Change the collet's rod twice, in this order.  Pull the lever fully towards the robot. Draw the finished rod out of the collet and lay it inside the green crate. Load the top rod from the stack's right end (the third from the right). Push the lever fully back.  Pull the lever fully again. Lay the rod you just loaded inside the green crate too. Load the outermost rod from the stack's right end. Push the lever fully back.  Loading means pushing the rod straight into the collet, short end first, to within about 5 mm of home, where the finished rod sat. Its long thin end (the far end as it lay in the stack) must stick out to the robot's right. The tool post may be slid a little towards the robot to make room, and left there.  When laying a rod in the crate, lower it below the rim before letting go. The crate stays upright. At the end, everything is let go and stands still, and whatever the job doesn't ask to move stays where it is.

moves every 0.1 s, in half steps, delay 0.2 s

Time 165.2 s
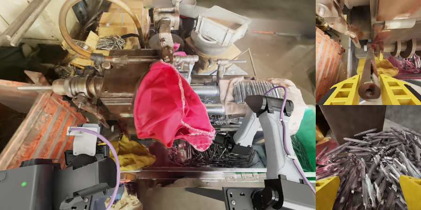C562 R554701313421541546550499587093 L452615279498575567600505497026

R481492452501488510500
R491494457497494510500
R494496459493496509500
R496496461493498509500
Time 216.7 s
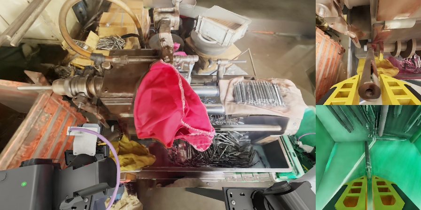C562 R686701264505584446600495503004 L452615279498575567600506497026

R488518497
R488518497
R488518497
R488518497
R488518497
R488518497
R488518497
R488518497
R488518497
R486518502
R483520508
R483520512
R480522518
R477522524
R475522527
R475522523504504504500
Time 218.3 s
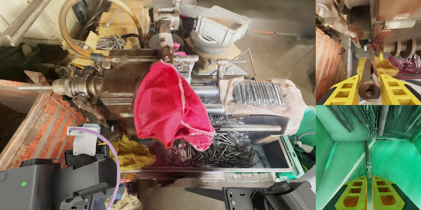C562 R686701264506583445600495504004 L452615279498575567600506497026

R478522520506506505500
R478522520508506505500
R476522517509506505500
R478522518509506505500
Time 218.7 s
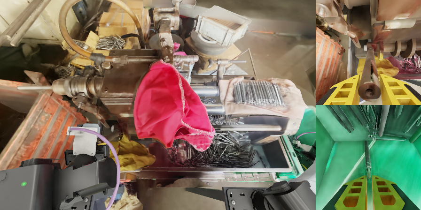C562 R686701265507582443600495504004 L452615279498575567600506497026

R476522517509506505500
R478522520509506505500
R476522519509506505500
R478522520509506505500
R476522517509506505500
R476522517509506505500
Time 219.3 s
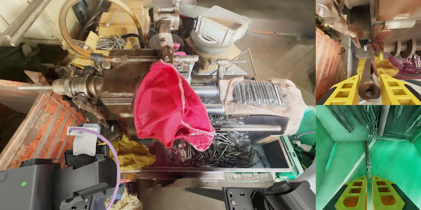C562 R686701265506582443600495504004 L452615279498575567600506497026

R476522517509506505500
R476522519509504505500
R476522519509504505500
R476522517509506505500
R478522518509506505500
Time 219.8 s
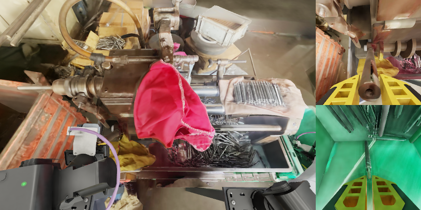C562 R686701265507582443600495504004 L452615279498575567600506497026

R478522520509506505500
R478522520511506505500
R476522519511506505500
R476522519511506505500
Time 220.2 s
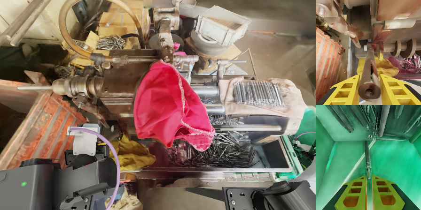C562 R686701265507581442600495505004 L452615279498575567600506497026

R476522519511504505500
R478522518511506505500
R478520518511506505500
R478520518511506505500
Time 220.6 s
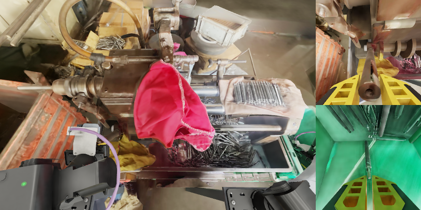C562 R686701265508581442600494505004 L452615279498575567600506497026

R478520518511506505500
R478522518511506505500
R478522518511506505500
R478520518511506505500
R478520518511506505500
R478520518511506505500
R478522518511506505500
R508484523512504497505
R535448530513502489500
R549404532511502487500
R563362533514502485500
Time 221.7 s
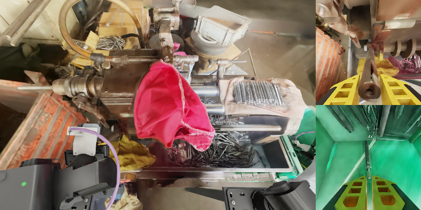C562 R686701265508581442600494505004 L452615279498575567600506497026

R564326539518502486500
R563300545522500486500
R547298549525496489500
R531310550527494493500
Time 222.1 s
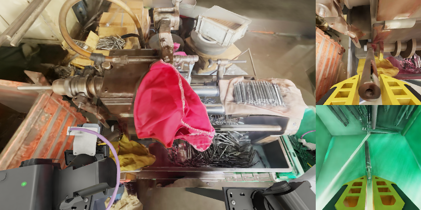C562 R691689266510582443600491504004 L452615279498575567600506497026

R509326545528494497500
R503334543530494497500
R488346533526494501500
R483354526524494499500
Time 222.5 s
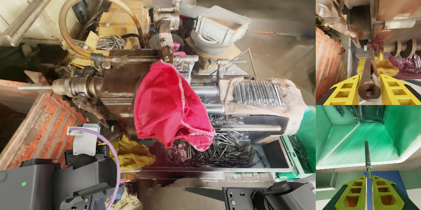C562 R694667269512586450599489506004 L452615279498575567600506497026

R474362519522494498500
R466370514522496498500
R466372514523496496500
R466374514523496494500
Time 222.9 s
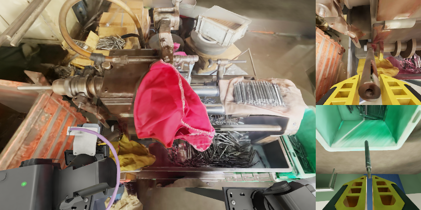C562 R690655268511588453599492507004 L452615279498575567600506497026

R460378512523496494500
R454382511523494494500
R449388508525494495500
R447392506525494493500
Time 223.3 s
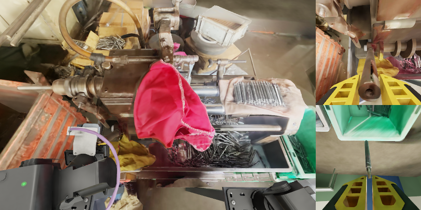C562 R683643266509589456599494508004 L452615279498575567600506497026

R466416512523496492500
R488442521519498492500
R499488524516500498500
R495522524512500503500
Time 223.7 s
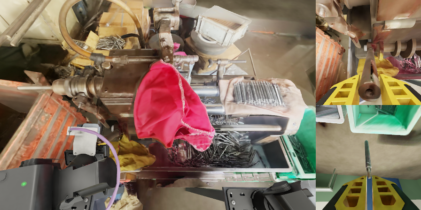C562 R675633263509591459599495510004 L452615279498575567600506497026

R497520524512500503500
R498514522512500501500
R499498524514500498500
R503484525515500496500
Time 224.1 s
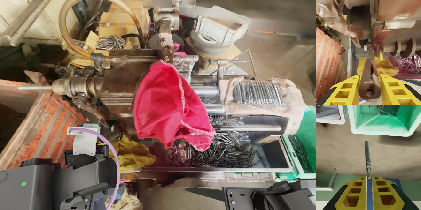C562 R674637263506591458599499510004 L452615279498575567600506497026

R501484524515500496500
R501484524515500496500
R501484524515500496500
R501484524515500496500
R501484524515500496500
R499484524515500496500
R500484520513500495500
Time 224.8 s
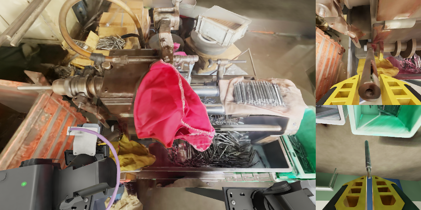C562 R675637264506591459599498510004 L452615279498575567600506497026

R500482516509498495500
R502478514507498495500
R503476512507498495500
R503476512507500495500
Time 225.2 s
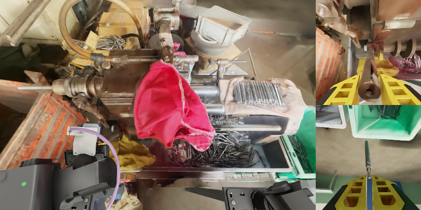C562 R675638265506592461600498510004 L452615279498575567600506497026

R498476514509498495500
R490474521511498495500
R475472529513496493500
R460464538519496492500
R444454550523494489500
R433452561530492485500
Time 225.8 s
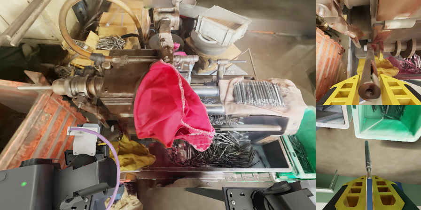C562 R670640264503592462599501510004 L452615279498575567600506497026

R418458565534492486500
R407468562538494488500
R401476557540496488500
R396484553541496491500
